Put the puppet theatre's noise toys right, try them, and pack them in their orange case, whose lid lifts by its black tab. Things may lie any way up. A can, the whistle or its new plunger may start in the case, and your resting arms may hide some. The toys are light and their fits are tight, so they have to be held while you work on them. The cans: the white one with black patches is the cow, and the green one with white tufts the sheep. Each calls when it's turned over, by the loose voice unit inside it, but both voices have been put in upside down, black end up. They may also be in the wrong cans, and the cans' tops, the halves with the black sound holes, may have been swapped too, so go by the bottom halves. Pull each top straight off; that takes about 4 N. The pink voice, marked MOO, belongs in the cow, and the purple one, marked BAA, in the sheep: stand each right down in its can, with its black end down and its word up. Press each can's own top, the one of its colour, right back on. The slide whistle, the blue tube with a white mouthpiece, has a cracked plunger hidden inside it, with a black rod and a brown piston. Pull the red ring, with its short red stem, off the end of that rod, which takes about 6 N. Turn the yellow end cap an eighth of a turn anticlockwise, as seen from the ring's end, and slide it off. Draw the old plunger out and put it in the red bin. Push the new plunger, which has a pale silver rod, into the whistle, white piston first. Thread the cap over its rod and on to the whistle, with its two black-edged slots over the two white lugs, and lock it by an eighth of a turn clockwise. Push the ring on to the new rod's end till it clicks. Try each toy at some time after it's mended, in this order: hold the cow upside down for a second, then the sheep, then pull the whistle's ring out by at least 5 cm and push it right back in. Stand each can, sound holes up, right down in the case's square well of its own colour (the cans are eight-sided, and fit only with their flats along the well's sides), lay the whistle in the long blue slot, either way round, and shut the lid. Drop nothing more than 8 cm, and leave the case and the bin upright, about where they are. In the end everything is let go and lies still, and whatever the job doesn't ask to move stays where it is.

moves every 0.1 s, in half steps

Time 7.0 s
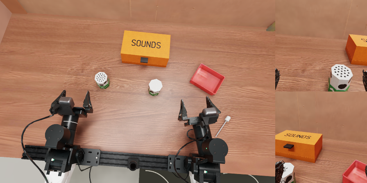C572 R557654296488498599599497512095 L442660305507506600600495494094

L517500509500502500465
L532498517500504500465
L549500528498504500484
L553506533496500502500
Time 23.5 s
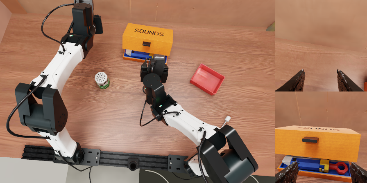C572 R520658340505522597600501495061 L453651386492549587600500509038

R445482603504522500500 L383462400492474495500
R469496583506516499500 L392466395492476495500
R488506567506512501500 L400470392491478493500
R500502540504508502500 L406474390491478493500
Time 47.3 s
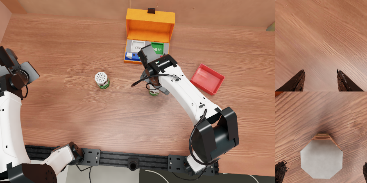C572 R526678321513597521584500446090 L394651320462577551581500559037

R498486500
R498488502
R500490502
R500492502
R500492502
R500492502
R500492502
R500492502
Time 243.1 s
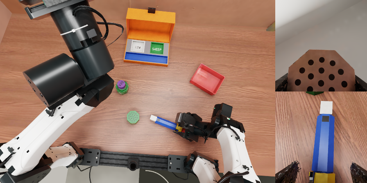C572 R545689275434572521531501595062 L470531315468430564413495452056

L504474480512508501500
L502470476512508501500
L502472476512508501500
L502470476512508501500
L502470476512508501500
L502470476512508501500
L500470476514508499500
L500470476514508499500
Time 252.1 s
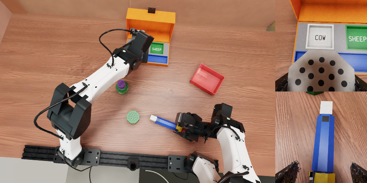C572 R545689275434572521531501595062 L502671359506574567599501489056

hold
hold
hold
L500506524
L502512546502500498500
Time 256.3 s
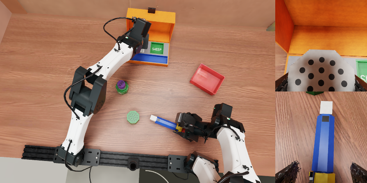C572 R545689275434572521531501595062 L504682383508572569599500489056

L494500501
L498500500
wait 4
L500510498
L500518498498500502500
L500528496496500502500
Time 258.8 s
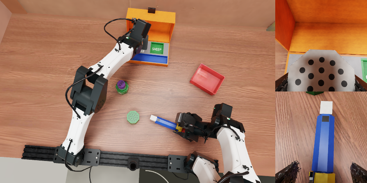C572 R545689275434572521531501595062 L503685384506573568599502490056

L500526496
L499526494
L499524492494502503500
L499520492
L499520492
L499520492
L499520492
L499520492
L499520492
L499520492
L499520492
L499520492
L499520492
L499520492
L499520492
L499520494
L499518494
L502456498506500495500
L504394500517500488500
L504396500517500488500
L504400500515500491500
L504400500515500489500
L504400500515500489500
L504438500509500493500
L502476500504500496500
L502474500
L502472500
L502472500
L504472500
L504472500
L504472500
L504472500
L502472500
L502472500
L502472500
L502472500
L502472500
L502474500
L502474500
L502474500
L502474500
L502474500
L502474500
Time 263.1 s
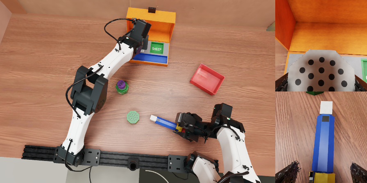C572 R545689275434572521531501595062 L503685384506572569599502490056

L502474500
L502474502
L502472504
L502472504
L504480502502500498500
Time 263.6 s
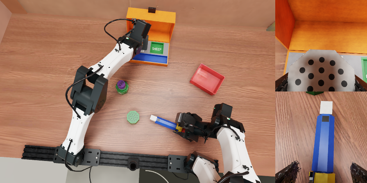C572 R545689275434572521531501595062 L503685383506573568599502489056

L504490502
L506498503500502496500
L504506504
L504516500496500496500
L504528498494500497500
L499546492490500499500
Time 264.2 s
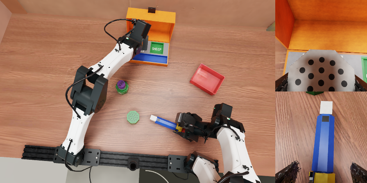C572 R545689275434572521531501595062 L503685383506573568599502489056

L497564484484500503500
L496578478480502504500
L494588476478502506500
L494598474476502506500
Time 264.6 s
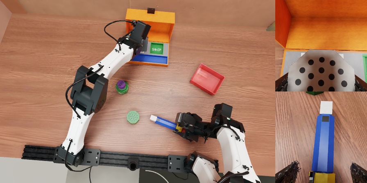C572 R545689275434572521531501595062 L503687382506575566599501490056

L491612469473502508500
L491626463469504509500
L488638459467504511500
L488638459467504511500
L488636459467504511500
L489634463469504511500
L489632465471506513500
L489632465471506513500
L489634465471506513500
L492616473475504510500
L492600479479504510500
L495580486485504507500
L497562492489502507500
L498546498492502505500
L500528504498502502500
L503512508500502502500
L503496512504500500500
L503496514
L503498512
L503498512
L503498512
L503498512
L503498512
L503498512
L503498512
L503500512
L501502508
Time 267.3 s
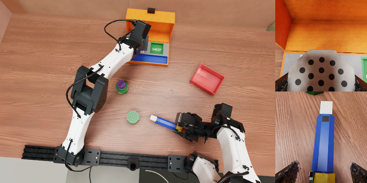C572 R545689275434572521531501595062 L503687383507574567599501490056

L500504504
L500502504
L498502504
L500502504
L500502504
L500502504
L498502504
L498502504
L498502504
L500502504
R489492515502490500524 L498504504
R477486530502478500524 L496506504
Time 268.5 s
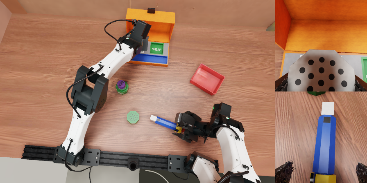C572 R544689275433572518528502596080 L503687383507574567599501489056

R450478547502460496511 L496506504500500502520
R431472558501446492500 L496506504500500502520
R408472552501436492500 L494508503498500502511
R398476547499432492500 L494516499
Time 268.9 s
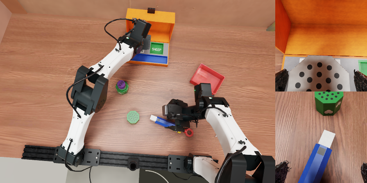C572 R531685283433574495494501600086 L504685384507573568599500489075

R389482540499432494500 L494518499
R385486538501434494500 L492520497
R397496521506450499500 L492520497
R412504508508464503500 L492520497
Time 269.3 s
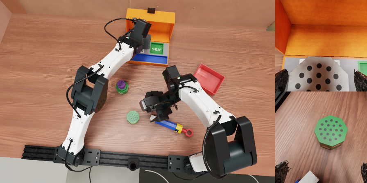C572 R512683287439574472461502592086 L504685384507572569599500489075

R440520499504482502500 L492520497
R452530502504492502500 L492520497
R472522502 L496516460491502507500
R490514495494502499500 L499512426485504509500
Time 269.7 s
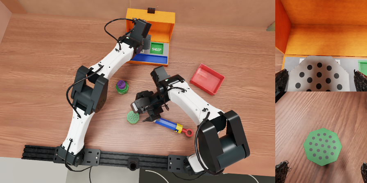C572 R504686288440575472455497589086 L503687383506574567599501489075

R499512492492502497500 L498492412485504509500
R499512492494500499500 L501450418494502505500
R499510492 L507434445
R499508492 L505450463
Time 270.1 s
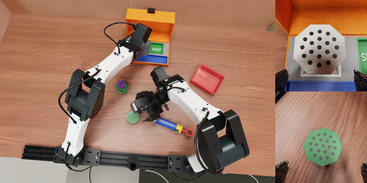C572 R504686288440575472456498590086 L503682374506576565599504487075

R499508492 L493466489504496498500
R499510492 L484472505506494495500
R499508492 L488476503504494496500
R499510492 L492476499504496496500
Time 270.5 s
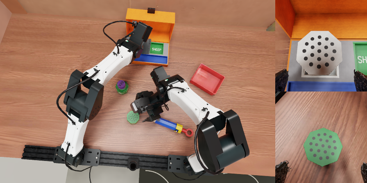C572 R504686288440575472456498590086 L503680375506575566599503487075

R499508492 L492478499502496496500
R499508492 L492478499502496496500
R499510492 L494476499504496496500
R499508492 L494478497504496496500
R499508492 L496478496502496496500
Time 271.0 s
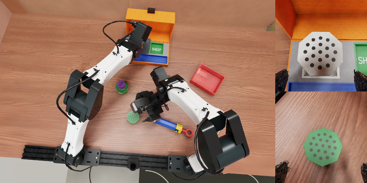C572 R504686288440575472456498590086 L503680375506575566599503488075

R499508492 L494478497
R499508492 L494478497
R499508492 L494478497
R499508494 L493480495
R499506494 L493480495
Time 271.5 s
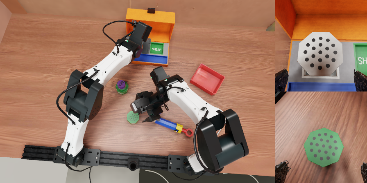C572 R504687288440575471455499589086 L503680375506575566599503488075

R500504496 L494480497
R500502496 L494480497
R500502496 L496480496
R500502496 L496480496
R500502496 L496480496
R500502496 L496478496
L496480496
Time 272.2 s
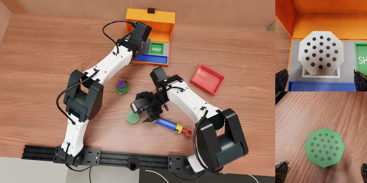C572 R504687287440575470455500589086 L503680375506575566599502489075

L496478498
L498478498
L498478498
R495498507502488500500 L498478498
R487494513504476502500 L496478498
R482496522508462503500 L498478498
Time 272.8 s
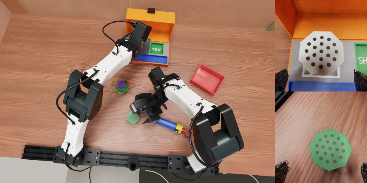C572 R504688286443574465452505588086 L503680375506575566599502489075

R479494530515456507500 L498480498
R480504526517452507500 L498486498
R480510522517450507500 L498488498
R480528506514462505500 L498488498
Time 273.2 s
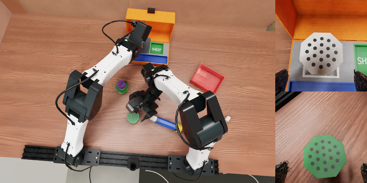C572 R500690287451572451433505574086 L503679375506575566599502489075

R481544492512476503500 L498488498
R481544486512486501500 L498488498
R486544479506492497500 L498490498
R495528486502496496500 L498494498
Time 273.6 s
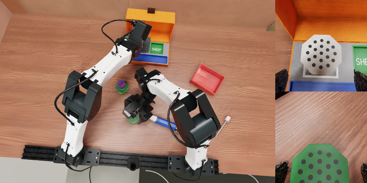C572 R496696284453573451427499569086 L503678375506574567599501489075

R502514496
R504506504 L498504498
R504504504 L498504498
R504504504 L498504498
R504504504 L498504500
R505504506 L498504500
R505504506 L498504498
R505504506
R503504506 L500504498
R505504506 L500504498
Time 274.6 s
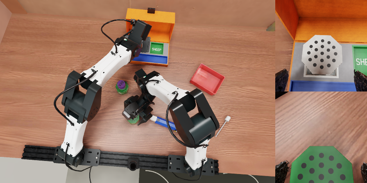C572 R496697283454573450427501568086 L502677375506574567599501489075

R502504504 L500504498
R502502504 L500504498
R502502504
R502502504
R502502504
R502502504 L500504498
R502502504
R502502504
hold
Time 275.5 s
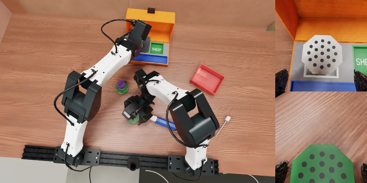C572 R496697284455574450427501568086 L502677375506574567599501489075

hold
L500504498
R500500502502500500494
R500500500502500500494
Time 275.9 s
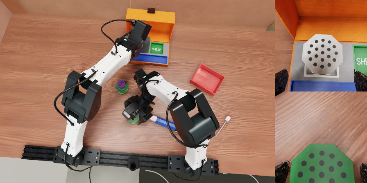C572 R496698284455575451427501568082 L502677375506574567599501489075

R500500500500500500488
R500498498500500500488
R500498498500500500488
R500498500500500502488
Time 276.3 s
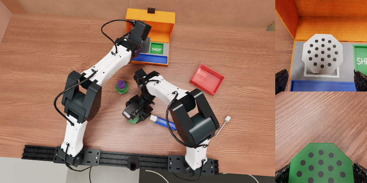C572 R496698284455575451427500568064 L502677375506574567599501489075

R500498500500500500488
R500498498500500500488
R500498498500500500488
R500498500500500502494
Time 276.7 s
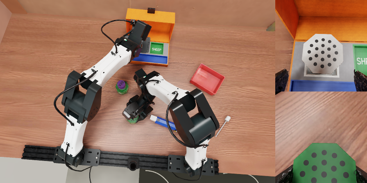C572 R496698284455575451427500568056 L502678375506574567599501489075

R500498500500500502494
R495454507504502504494 L472502480496496502500
R491412515511502507504 L446506461493492507500
R510404541516528503500 L411486450494484505500
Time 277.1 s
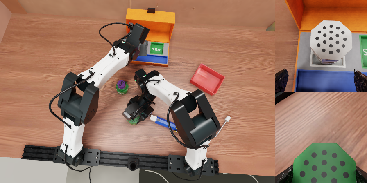C572 R497694283456575451428502569056 L497679369503577564600503491075

R525410574526554500500 L387464450498478502500
R542428585522580496500 L373452449500472500500
R553446576508594495500 L371452447500472498500
R550454568498598502500 L374464443498472498500
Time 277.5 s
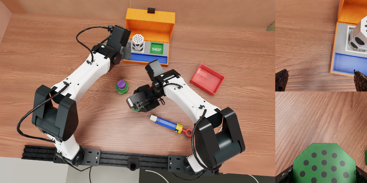C572 R502684297442579483457488590056 L477670360495577564600503505075

R548450566495600508500 L374474441496474500500
R546448566491600517500 L380480440496474498500
R546446564490600525500 L384482438494476497500
R527462554484586527500 L382480440494478497500
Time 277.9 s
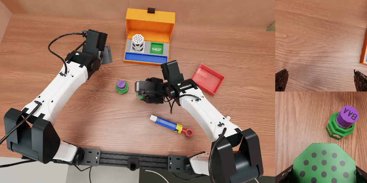C572 R507678309434574514500482598056 L458665350487577562598503518075

R508480539477572530500 L382480440496480498500
R479480540482548522500 L384484442496482498500
R464470543489530515500 L388488440494482499500
R469470535495516508500 L388490442492484497500
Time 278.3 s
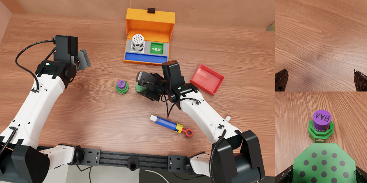C572 R505676316432568528531491595056 L434658338476577559593502536075

R478470528501508506500 L388490442492484497500
R493482511500504504500 L389490444494484497500
R496496500498502502500 L391494443494486497500
R498496500 L393498443493488495500
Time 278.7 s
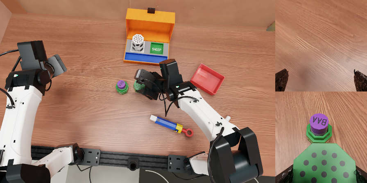C572 R504676317432568528533494594056 L412654327467578554586502551075

R496494500 L395502443493488495500
R496494500 L416508461497494494500
R496494500 L436512476500498496500
R496494500 L469514495498506496500
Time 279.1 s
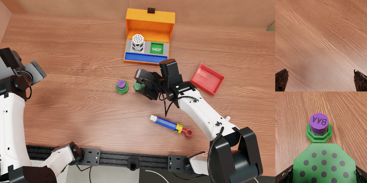C572 R504676317432568528534494594056 L396653319461578550580501560075

R496494500 L493512507498510496500
R498494500 L499498514502508498500
R498494500 L493486515504502500500
R496494500 L493486513
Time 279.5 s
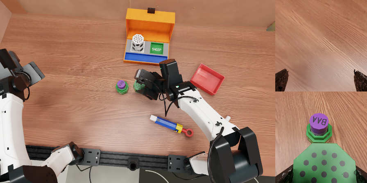C572 R504676317432568528534495594056 L395653318462578550581501559075

R496494500 L493486515
R498494500 L495486514
R498494500 L495486514
R498494500 L495486514
R498494500 L495486514
R498494500 L495486514
R498494500 L495490514
R498494500 L497498510
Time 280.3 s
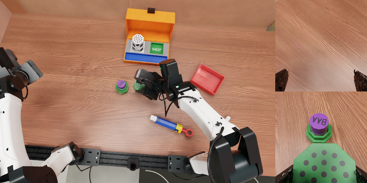C572 R504676317432568528534495594056 L394651319461576552580501560075

R498494500 L499504508
R498494500 L501506508
R498494500 L501506508
R498494500 L501508508
R498494500 L501508508
R498494500 L501506508
R498494500 L501506508
R498494500 L501508508
R498494500 L501508506
R500494502 L501508506
R500494502 L501508508
R475482514506500501500 L501508508
R450470529508502503500 L501508506
R431470536506504503500 L501508506
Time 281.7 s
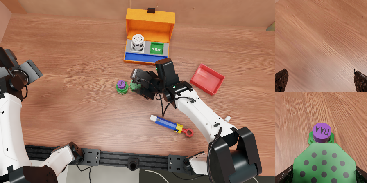C572 R500674317431567528532493594056 L394650319461576552580500560075

R429484540502506502500 L501508508
R431502534498508498500 L501508508
R433506534496510498500 L501508506
R443508533498510498500 L501508506
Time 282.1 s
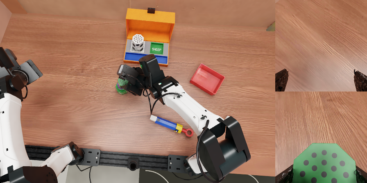C572 R486672321430565529532492595056 L394650319461576552580500560075

R453510534500510498500 L501508508
R465518531500510498500 L501508506
R469520531500508498500 L501508506
R482516526500506498500 L501508506
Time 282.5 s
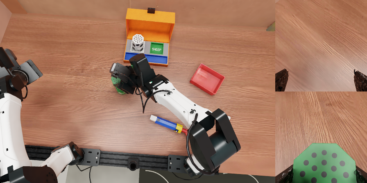C572 R479675323430565530533493594056 L394650319461576552580500560075

R492508521500506498500 L501508506
R503514510498504496500 L501508508
R506524503495504494500 L501506506
R506524503497504494500 L500504504
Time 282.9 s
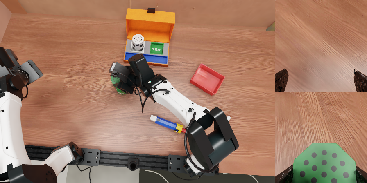C572 R479675324431566530534494594056 L394651320462577551581500559075

R506524503497504494500
R506524503497504494500
R506524501495502494500
R506524501495502494500
R506524501495502494500
R506524501495502494500
R506524501495502494500
R506524501495502494500
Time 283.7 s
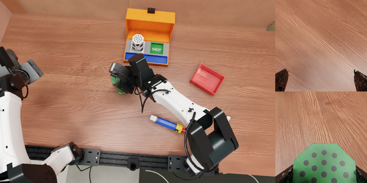C572 R479675324431566530534493594056 L394652320462577551581500559075

R506524501496502496500
R506518501
R504512502
R504510502
